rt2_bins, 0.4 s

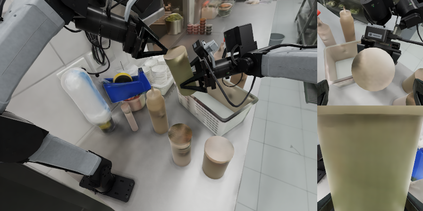R 312 84 251, -26 94 -21, 97 26 0, 64. L 290 147 381, 40 -75 -53, -86 -50 6, 94. Camera -80 4 549, 63 31 -71, 29 -95 -15

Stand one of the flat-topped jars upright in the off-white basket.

0 128 128 128 128 128 128 195 135 112 109 125 128 128 12
